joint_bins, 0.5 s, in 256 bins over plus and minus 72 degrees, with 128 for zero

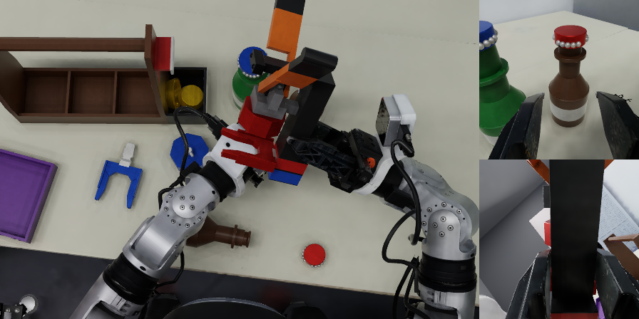R joints -36 -28 -5 0 84 51 44, 293 -35 275, 18 88 44, 78 15 -61, 29. L joints -26 14 -24 -9 -15 26 -7, 357 -17 96, 78 -59 -20, -61 -79 0, 41. Camera 80 3 967, 25 3 -97, 11 -99 0

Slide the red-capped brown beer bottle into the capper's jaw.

128 128 128 128 128 128 128 0 109 114 127 163 131 116 127 125
